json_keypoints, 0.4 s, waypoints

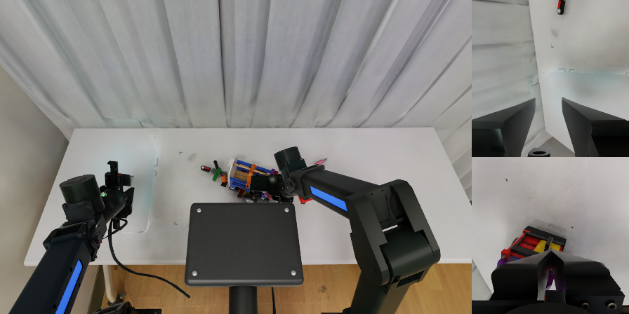R 368 -111 88, 30 15 -94, -95 11 -28, 0. L 325 286 212, 75 -9 -65, -64 9 -76, 31. Camera 21 13 852, 52 1 -85, 2 -100 0
{"right": {"points": [331.9, -128.2, 201.2, 377.1, -111.8, 90.8, 358.1, -109.7, 85.1]}, "left": {"points": [234.0, 296.5, 290.5, 308.0, 288.5, 192.9, 341.1, 284.0, 231.8]}}

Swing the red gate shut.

{"right": {"points": [333.2, -126.9, 203.4, 380.9, -109.5, 94.2, 362.0, -107.3, 88.1]}, "left": {"points": [234.0, 296.4, 290.4, 307.9, 288.4, 192.8, 341.0, 284.0, 231.6]}}
